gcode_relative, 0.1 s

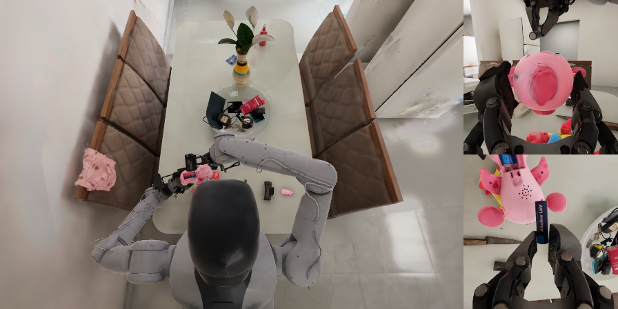R 394 77 303, 14 34 -93, 97 15 20, 13. L 347 180 226, 31 -80 52, -93 -36 0, 68. Camera 44 -36 1237, 38 1 -93, 0 -100 -1

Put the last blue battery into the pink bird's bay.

T1 G91 G1 X-2.4 Y5.5 Z-1.9 A-0.1 B-0.7 C1.7 S0.0
T2 G91 G1 X0.0 Y0.0 Z0.0 A0.0 B0.0 C0.0 S26.8
